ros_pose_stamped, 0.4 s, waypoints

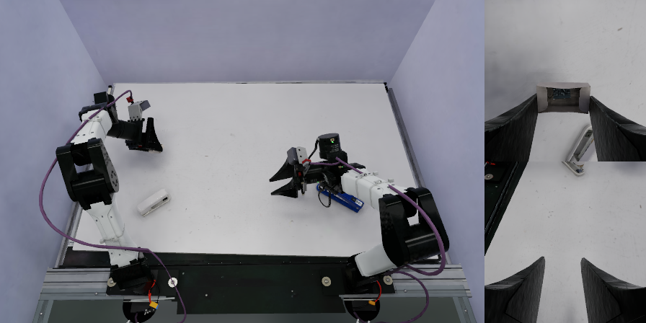R 249 -76 125, -9 98 -18, 100 9 -1, 43. L 426 317 71, 30 -60 -74, -31 -80 52, 54. Camera -157 10 951, 51 1 -86, -1 -100 -1
right_pose: {position: {x: 0.2490, y: -0.0764, z: 0.1254}, orientation: {x: -0.522, y: -0.564, z: -0.428, w: 0.476}}
right_gripper: {position: 0.0426}
left_pose: {position: {x: 0.4260, y: 0.3174, z: 0.0705}, orientation: {x: 0.928, y: -0.105, z: 0.196, w: 0.300}}
left_gripper: {position: 0.0543}

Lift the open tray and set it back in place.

right_pose: {position: {x: 0.2491, y: -0.0763, z: 0.1255}, orientation: {x: -0.521, y: -0.564, z: -0.429, w: 0.476}}
right_gripper: {position: 0.0420}
left_pose: {position: {x: 0.4240, y: 0.3183, z: 0.0809}, orientation: {x: 0.926, y: -0.108, z: 0.202, w: 0.299}}
left_gripper: {position: 0.0434}
